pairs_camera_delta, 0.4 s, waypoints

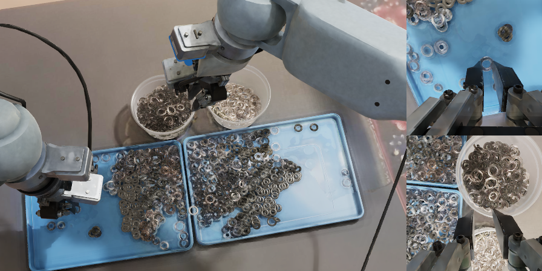R -17 -56 1026, -28 38 88, -29 -91 30, 21. L -215 121 997, 10 39 92, -7 92 -38, 12. Camera 1023, 0 -39 -92

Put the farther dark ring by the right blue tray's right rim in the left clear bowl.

R: position x=+156 y=+49 z=-24 rotation rx=-0.5 ry=+6.5 rz=+0.4 grip=+2 | L: position x=+97 y=-128 z=+10 rotation rx=+3.3 ry=+7.7 rz=-5.3 grip=-5
